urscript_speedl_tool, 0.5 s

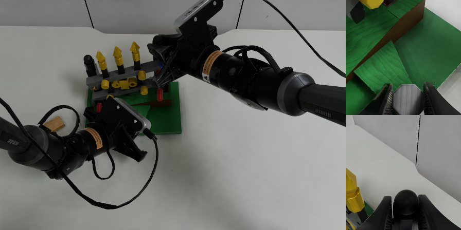R -27 492 413, -70 34 63, 67 -1 74, 20. L -85 654 320, 50 64 58, 75 0 -66, 24. Camera 700, 0 89 47, 100 0 0

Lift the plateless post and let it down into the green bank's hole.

speedl(in_tool([0.000, 0.000, 0.000, 0.00, 0.00, 0.00]), a=5) # right
rq_move(235) # right
speedl(in_tool([-0.002, 0.000, 0.001, 0.00, 0.00, 0.00]), a=5) # left
rq_move(226) # left
